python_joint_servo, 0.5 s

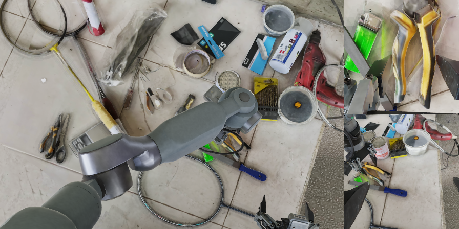R joints -115 73 27 124 12 -14 1, 294 -196 243, 80 15 -58, 16 -99 -3, 101. L joints 29 -91 24 -45 -122 -12 -68, 450 -15 23, 0 -1 -100, 90 -44 0, 55. Camera 110 28 1452, 23 8 -97, 34 -94 0
right.servo_j([-2.012, 1.271, 0.478, 2.162, 0.215, -0.247, 0.026])
right.gripper.move(0.101)
left.servo_j([0.503, -1.587, 0.418, -0.783, -2.134, -0.209, -1.191])
left.gripper.move(0.055)

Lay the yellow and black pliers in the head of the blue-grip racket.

left.servo_j([0.487, -1.507, 0.452, -0.999, -2.168, -0.289, -1.331])
left.gripper.move(0.014)
